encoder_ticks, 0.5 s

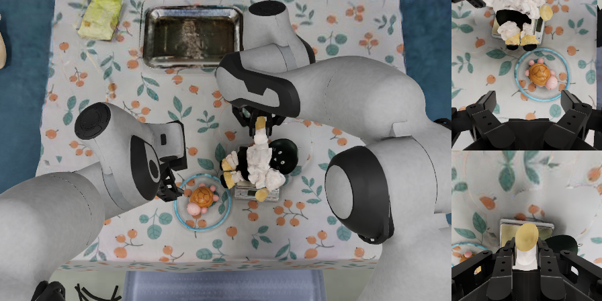R joints -8 29 27 -114 -8 118 -26, 478 -71 86, -37 -3 -93, 9 -100 -1, 23. L joints -20 -13 1 -163 -43 154 55, 353 105 135, 5 -34 -94, -99 -16 1, 85. Camera -1 -19 1278, 34 2 -94, 6 -100 0
1961,2378,2358,748,1952,3396,1755,23,1817,1905,2061,190,1557,3798,2678,85

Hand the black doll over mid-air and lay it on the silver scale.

1977,2392,2352,756,1925,3381,1788,0,1817,1905,2061,190,1557,3800,2678,85
